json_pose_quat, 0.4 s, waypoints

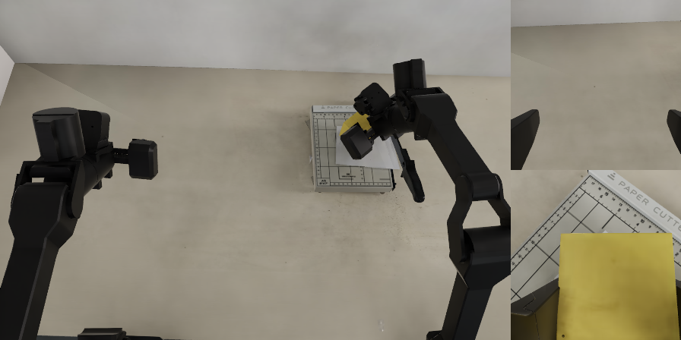R 499 -182 64, 34 36 -87, 67 -74 -4, 53. L 359 299 231, 74 -6 -67, -7 -100 1, 86. Camera 7 34 903, 41 2 -91, 4 -100 -1
{"right": {"position": [0.499, -0.182, 0.064], "rotation": [0.109, -0.903, -0.345, -0.232], "gripper": 0.053}, "left": {"position": [0.359, 0.299, 0.231], "rotation": [0.020, 0.913, -0.030, 0.407], "gripper": 0.086}}

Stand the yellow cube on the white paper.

{"right": {"position": [0.498, -0.182, 0.043], "rotation": [0.109, -0.904, -0.343, -0.231], "gripper": 0.013}, "left": {"position": [0.359, 0.300, 0.231]}}
